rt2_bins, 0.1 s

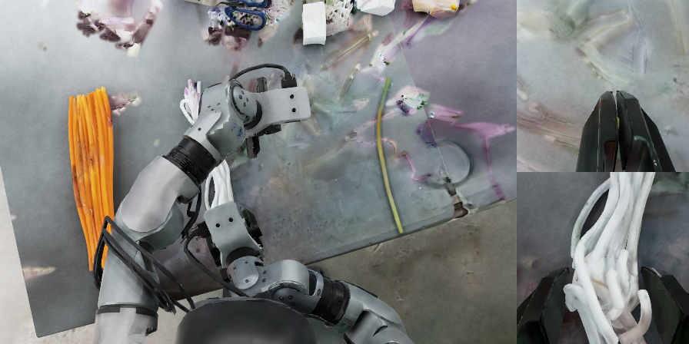R 206 59 14, 62 28 -73, 42 -91 1, 51. L 360 -15 37, 6 -44 -90, -99 -16 1, 2. Camera 148 3 853, 16 1 -99, 4 -100 0

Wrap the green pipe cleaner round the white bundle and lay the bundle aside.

0 128 128 128 128 128 128 221 127 130 135 114 124 130 255
